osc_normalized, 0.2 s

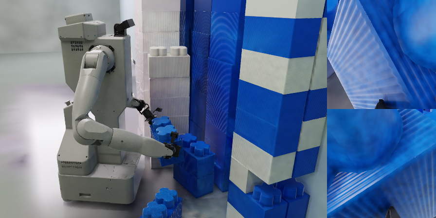R 435 -210 448, 8 91 -40, 98 -15 -15, 0. L 313 84 455, 67 -42 -62, -26 -91 33, 0. Camera 532 -1753 1268, -9 93 -34, 100 10 0

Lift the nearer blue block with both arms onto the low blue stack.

[0.103, 0.043, 0.098, 0.000, 0.003, 0.048, 1.00, 0.024, 0.005, 0.079, -0.058, -0.027, 0.059, 1.00]
